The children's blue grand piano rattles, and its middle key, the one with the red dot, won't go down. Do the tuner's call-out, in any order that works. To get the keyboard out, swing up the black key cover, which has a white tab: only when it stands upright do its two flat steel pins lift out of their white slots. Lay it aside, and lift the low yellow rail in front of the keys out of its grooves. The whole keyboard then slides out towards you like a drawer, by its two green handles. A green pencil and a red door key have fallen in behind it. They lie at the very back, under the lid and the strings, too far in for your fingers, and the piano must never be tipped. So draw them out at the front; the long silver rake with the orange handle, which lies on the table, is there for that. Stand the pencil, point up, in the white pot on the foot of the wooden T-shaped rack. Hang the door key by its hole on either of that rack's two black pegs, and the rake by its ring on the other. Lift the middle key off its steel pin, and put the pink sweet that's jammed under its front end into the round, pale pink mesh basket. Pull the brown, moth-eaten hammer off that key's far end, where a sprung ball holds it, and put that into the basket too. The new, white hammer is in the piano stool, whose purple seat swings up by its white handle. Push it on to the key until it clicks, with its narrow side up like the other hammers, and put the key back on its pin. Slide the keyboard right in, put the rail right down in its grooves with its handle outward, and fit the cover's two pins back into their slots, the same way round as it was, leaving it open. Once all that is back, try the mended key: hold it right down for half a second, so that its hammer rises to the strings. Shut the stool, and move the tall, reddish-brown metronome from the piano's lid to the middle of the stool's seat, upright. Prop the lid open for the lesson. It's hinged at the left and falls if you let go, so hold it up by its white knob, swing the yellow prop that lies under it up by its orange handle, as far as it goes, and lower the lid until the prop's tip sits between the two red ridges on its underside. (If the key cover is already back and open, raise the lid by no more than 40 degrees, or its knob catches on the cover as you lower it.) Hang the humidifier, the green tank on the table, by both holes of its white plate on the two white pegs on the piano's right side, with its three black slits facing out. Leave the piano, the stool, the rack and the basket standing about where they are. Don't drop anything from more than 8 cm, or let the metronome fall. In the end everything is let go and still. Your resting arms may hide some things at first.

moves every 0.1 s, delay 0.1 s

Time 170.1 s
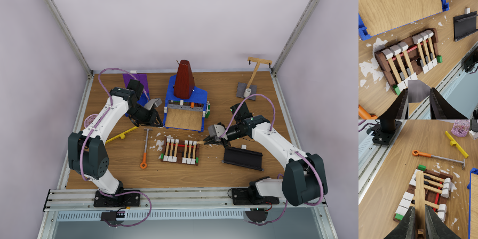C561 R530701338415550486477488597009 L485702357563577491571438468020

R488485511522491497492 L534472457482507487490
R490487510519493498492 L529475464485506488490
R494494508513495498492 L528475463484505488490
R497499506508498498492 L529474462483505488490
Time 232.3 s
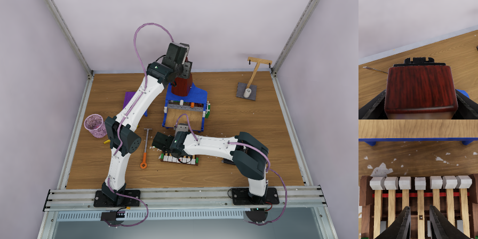C561 R506726347504586550599502489018 L508670418525560576595499470056

L450468489502495499490
L452474487502495499490
L453483486501496499490
L457492487500496499490
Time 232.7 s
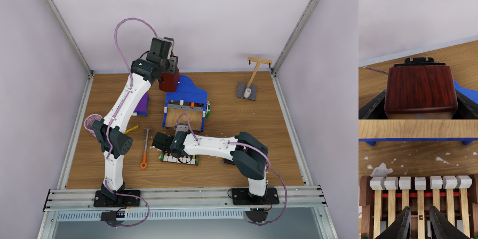C561 R506726347504586550599502489018 L493663418518559579598500478056

L457496490501496499490
L457496493502496498490
L461496493503497497490
L461497494504498497490
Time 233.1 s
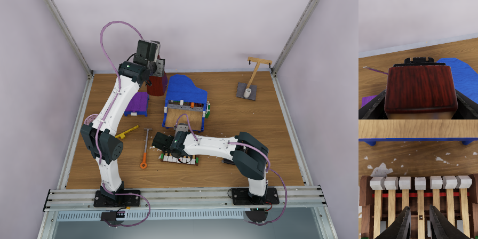C561 R506726347504586550599502489018 L478665415511563577599501485056

L462499495506498496490
L466500495506498496490
L467505495506498497490
L468508497506498497490
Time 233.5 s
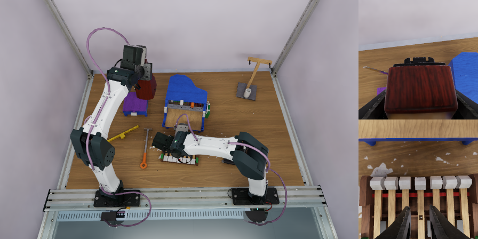C561 R506726347504586550599502489018 L463670413505564577600501492056

L472509497507499497490
L472513497506499497490
L472514498507499497490
L475512498507500497490
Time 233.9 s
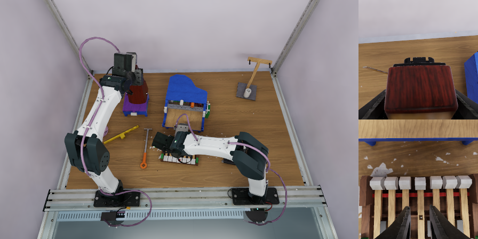C561 R506726347504586550599502489018 L453677412501564577600502497056

L483513499507501497490
L492511500507502497490
L500506500508503497490
L504504500507503497490
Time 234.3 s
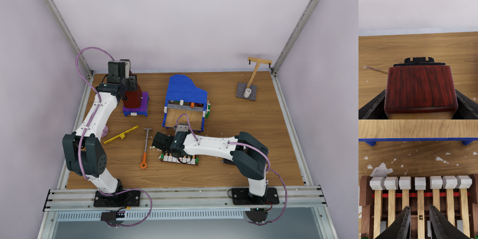C561 R506726347504586550599502489018 L444687411498564577600502501056

L504501500507503497490
L503499499507503497490
L503497499507503497490
L503498498506503497490
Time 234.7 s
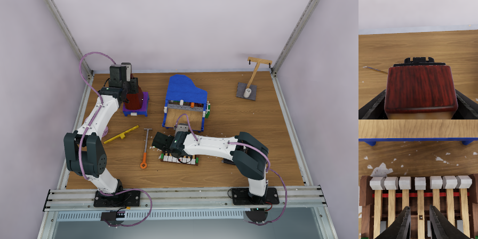C561 R506726347504586550599502489018 L445691412499563578600502500056

L502499497505502497490
L502499497504502497490
L502502496503502497490
L502504496503502498490
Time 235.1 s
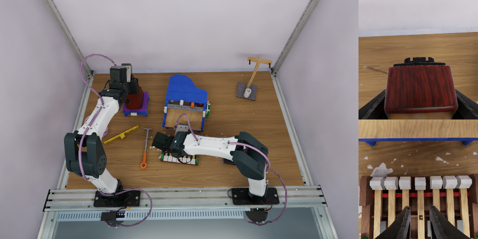C561 R506726347504586550599502489018 L445691412499561579600501500056

L502505495503502498490
L502504495502502498490
L502504494501502498490
L502504494500502498490
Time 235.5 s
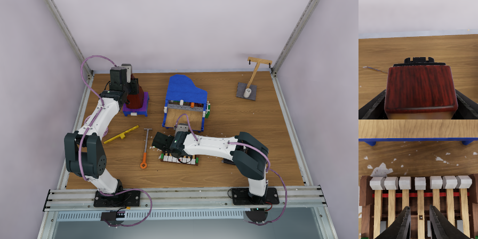C561 R506726347504586550599502489018 L445692413500559581600501500056

L502504494500502498490
L502504494500502498490
L502503495
L502503495
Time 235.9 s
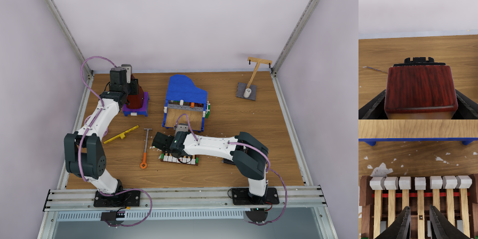C561 R506726347504586550599502489018 L445692412500558581600501500056

L502503496
L502503497
L501503498
L501503499
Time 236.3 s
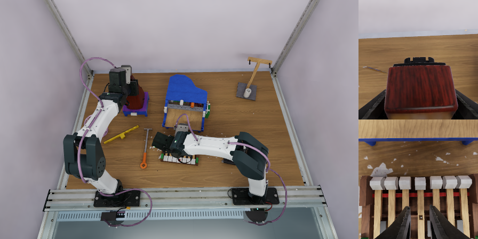C561 R506726347504586550599502489018 L445692411501558581600500498056

L501503499
L501502499
L500502499
L500502499
L500502499
L500503499
L500502499
L500502499
L500502499
L500502499499500500534
L500502499499500500534
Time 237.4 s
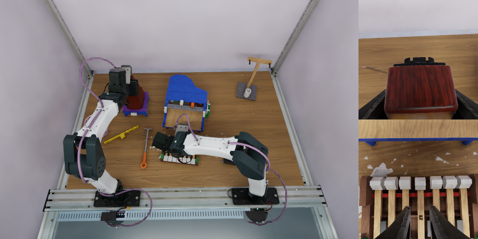C561 R506726347504586550599502489018 L445692411502558581600499498056

L500502499499500500532
L499504500
L499507500
L499508501
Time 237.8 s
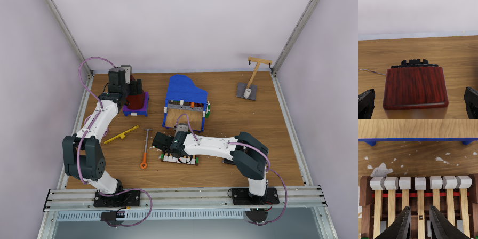C561 R506726347504586550599502489018 L446690411503557582600499498088

L499507501
L499507500
L499507500
L499507500
L499507501
L499506500
L500505500
L500503500
hold
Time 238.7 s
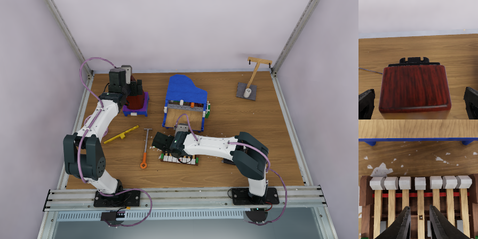C561 R506726347504586550599502489018 L446692411503558581600499498089

hold
hold
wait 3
R506490510505501501516 L499494493
R512480520510501501516 L499489486
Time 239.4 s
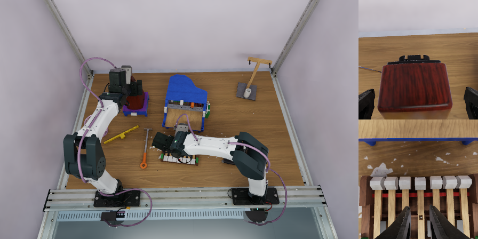C561 R506726347504586550599502489021 L446692411503559581600499498089

R518471529515502502511 L498484479
R515470526514501503500 L498482480
R514465529517500504500 L497479476
R514465532520500504500 L498482473
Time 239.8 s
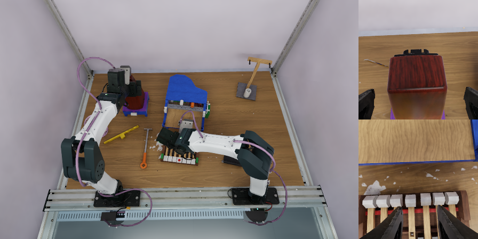C561 R511722353505582557599503486033 L445689408502559581600499498089

R517467534521500503500 L498487471
R518466539523500503500 L498485467
R519465543525501504500 L499484464
R514469537522500504500 L500488468
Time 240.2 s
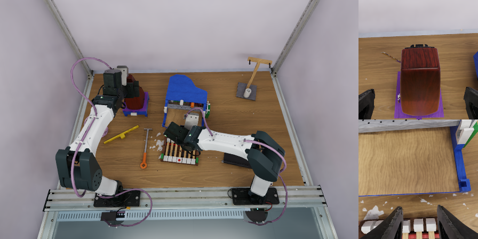C561 R517716362504573568599507486033 L444683402502558582600499498089

R511472533521500504500 L515501476496502495460
R507474530520500504500 L530515485493504491460
R507477528519500504500 L540525490490505488460
R508478528519500504500 L545530492489505486483
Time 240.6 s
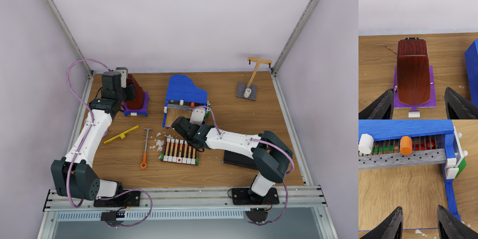C561 R522713371504562578599510487033 L448680396505558581600496497047

R508478528519500505500 L546532493488505484488
R508477527518501505500 L545529493488505484500
R507477526518500506500 L547527493489506483500
R506477525518500506500 L548526493489506482500
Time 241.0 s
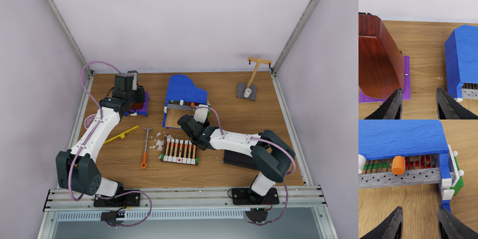C561 R526713377504555584598512487033 L459686396514564576599485494033

R507480523518500505500 L548524494489506482500
R503480517514500505500 L549522494490506481500
R498480512511500504500 L550520496491506481500
R496483507508500504500 L549515497493506481500
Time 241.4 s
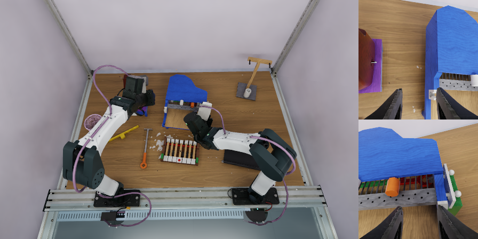C561 R529712383503545589598516488033 L471695394526570567595471493033

R497487504506500503500 L551515498493507481500
R497490503505500502500 L551514498493506481500
R498491503504500502500 L549513498493506481500
R499493502504500501500 L539506498496505484500
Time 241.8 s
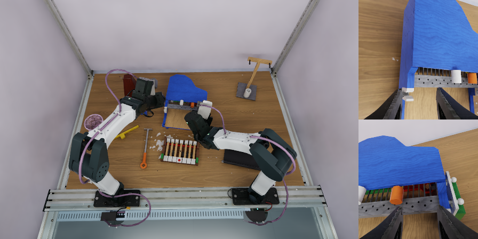C561 R529709384502541591598519489033 L485703394540571558589456493033

R499495501 L534502499497505486500
R500498500 L529499499499504487500
L529501499498505488500
L528501498498505489500
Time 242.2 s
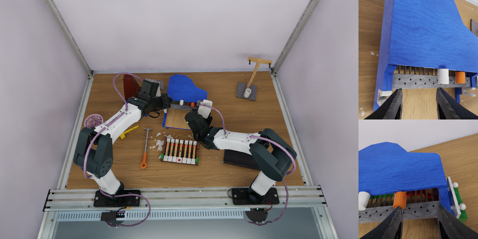C561 R528708385502538592597520489033 L492706394547569554585447494033

L524501498499505490500
L522498498500504491500
L520496499500504492500
L520497498500504492500
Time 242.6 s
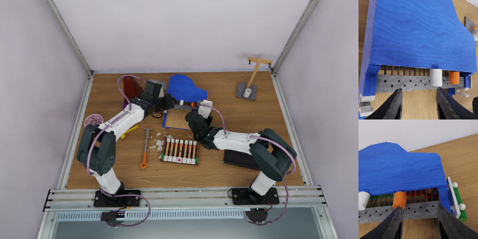C561 R528708385502538592597520489033 L498708394553567552581441494033

L519499497499504493500
L518497498500504493500
L515495498501504494500
L513494499502504495500
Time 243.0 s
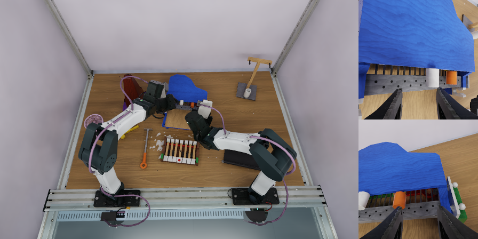C561 R528708385502538592597520489033 L500709394555567550579439495033

L511493499502503495500
L510494499502503496500
L510494498501503496500
L510494498501503496500
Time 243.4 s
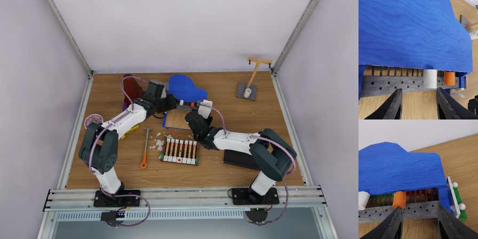C561 R528708385502538592597520489033 L501709394556566550578438495033

L509495498501503497500
L506496499501502497500
L503498500
hold
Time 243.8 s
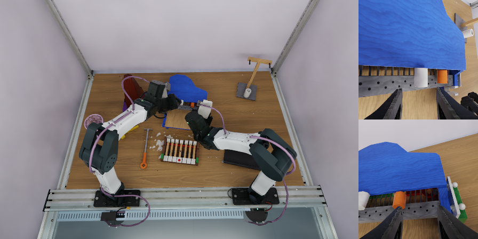C561 R528708385502538592597520489033 L503708393559564549576436492033

hold
L498502500
L498502500
L498502499
L498503499
L498502500
L498503499
L498502499
L503506502501500501500
L506510504
L508513506502500500500
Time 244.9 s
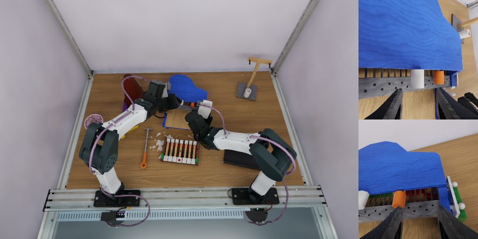C561 R528708385502538592598519489033 L504707394560563549575435492033

L508512506
L508507505
L507504505
L508504506
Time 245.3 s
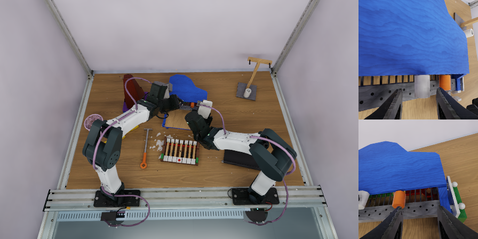C561 R528708385502538592598519489033 L506711395561563549575435491033

L508505507
L507504507
L505499507
L504495506
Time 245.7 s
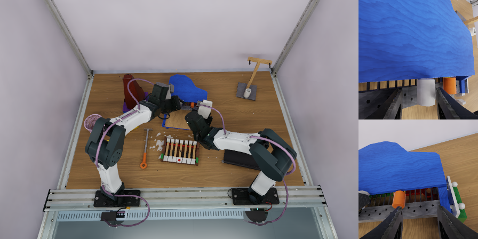C561 R528708385502538592598519489033 L507714396561563548575434491033

L503495505
L503495505
L503495505
L503495505
L502496504
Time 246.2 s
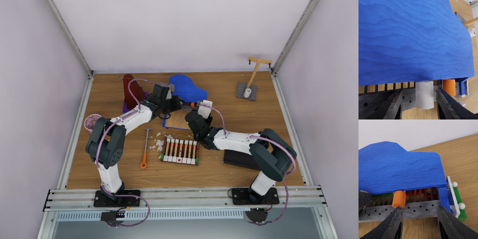C561 R528708385502538592598519489033 L508714396560563549575435491033

L500496503
L500496502
L500496501
L500496501
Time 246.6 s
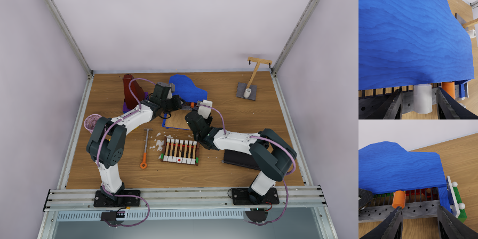C561 R528708385502538592598519489033 L508714397560563550576435491033

L500498500
L500498500
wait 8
L499499500500500500495
L499499500500500500495
L499499500500500500490
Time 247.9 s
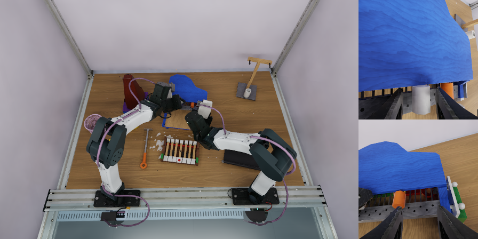C561 R528708385502538592598519489033 L508713397560562550576435491030

L499499500500500500490
L500499500500500500490
L499499500500500500490
L499499500500500500491
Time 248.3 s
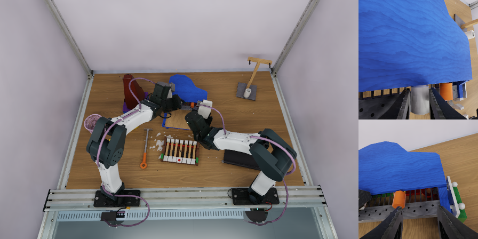C561 R528708385502538592598519489034 L509713397560562550575435490017

L499500499500500500492
L499500499500500500495
L499500499500500500495
L499500499500500500505
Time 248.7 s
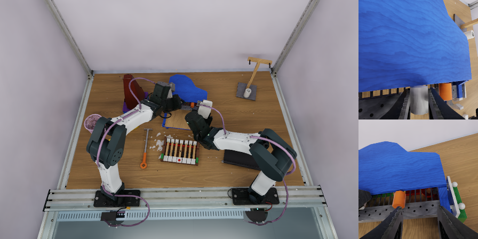C561 R528708385502538592598519489034 L509713397560562550575435490017

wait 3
L498493499
L496485499
L493478499
L492470499
L488467500
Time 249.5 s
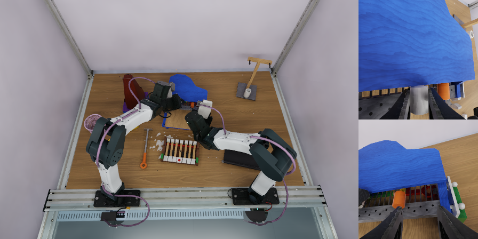C561 R528708385502538592598519489034 L508711397560562550575435490017

L484468500
L482470500
L480473500
L484481500
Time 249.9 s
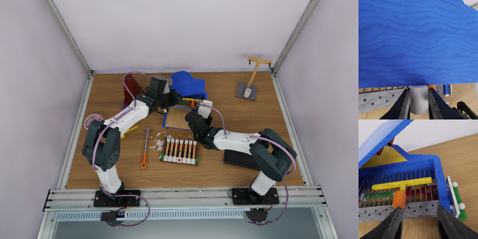C561 R528708385502538592598519489034 L505703398561562550575434490017

L489488499
L494494499
L496496499
L496496499
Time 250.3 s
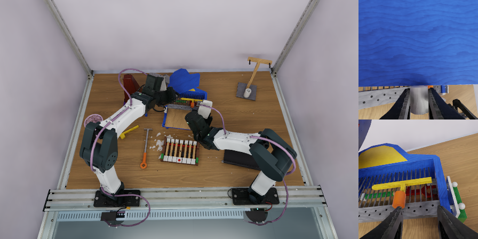C561 R528708385502538592598519489034 L503700398561561551575434490017

L496496498
L497497498
L498498498
L499499498
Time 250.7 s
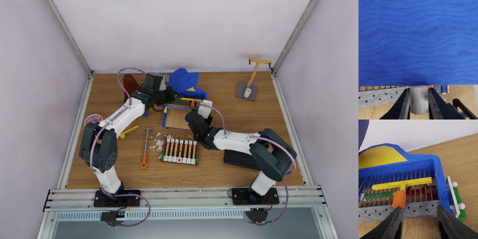C561 R528708385502538592598519489034 L502699398560562551575435490017

hold
L501500498
L501501498
L501501498
L501501498
L501501498
L501501498
L501501498
R491503504 L501501498
R483506509500500501500 L501501498
R478509513 L501501498
